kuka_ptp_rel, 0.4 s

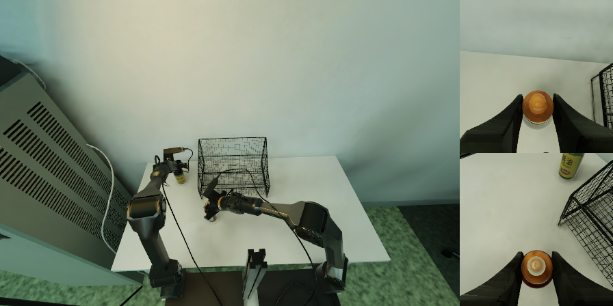R joints 60 115 -82 -12 20 11, 272 167 135, 35 55 -76, 85 -53 1, 31. L joints 8 109 -75 -12 18 12, 503 351 143, 66 6 -75, 9 -100 0, 30. Camera -129 56 930, 67 1 -75, -3 -100 -3

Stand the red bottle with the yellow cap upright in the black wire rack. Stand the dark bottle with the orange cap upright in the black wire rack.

R: PTP_REL {A1 -3.33, A2 -9.67, A3 1.34, A4 -2.87, A5 9.35, A6 5.38}
R: GRIP(16.0)
L: PTP_REL {A1 -0.73, A2 -10.13, A3 -0.76, A4 -1.62, A5 12.06, A6 4.35}
L: GRIP(16.1)
